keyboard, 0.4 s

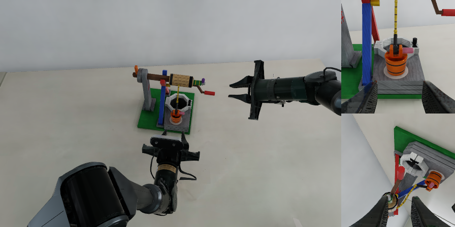R 191 524 437, -65 60 46, -13 51 -85, 27. L 10 620 342, 14 28 95, 99 2 -15, 49. Camera 714, 0 83 56, 100 0 0

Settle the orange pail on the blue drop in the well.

L> a1 r6 s11
